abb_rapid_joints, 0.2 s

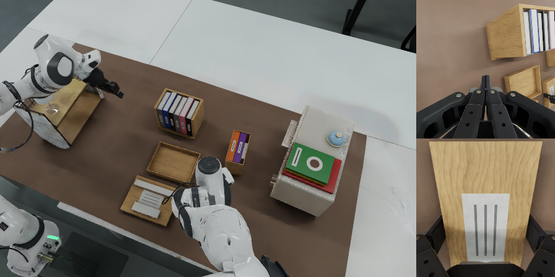R joints 28 -6 1 -151 0 144 26, 365 -196 6, 0 0 -100, 8 -100 0, 86. L joints -16 -2 9 -120 -38 128 23, 591 290 201, 21 -50 -84, -14 -87 48, 1. Camera 5 -341 1189, 46 19 -87, 38 -93 0
T_ROB_R: MoveAbsJ [28.1,-5.6,0.6,-150.7,-0.1,144.3,25.9], vmax, fine, tool0;
T_ROB_R: g_MoveTo 86.3;
T_ROB_L: MoveAbsJ [-16.0,-2.2,9.2,-120.2,-38.5,127.7,23.3], vmax, fine, tool0;
T_ROB_L: g_MoveTo 1.0;

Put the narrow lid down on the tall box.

T_ROB_R: MoveAbsJ [28.1,-5.6,0.6,-150.7,-0.1,144.2,26.0], vmax, fine, tool0;
T_ROB_R: g_MoveTo 82.6;
T_ROB_L: g_MoveTo 1.3;
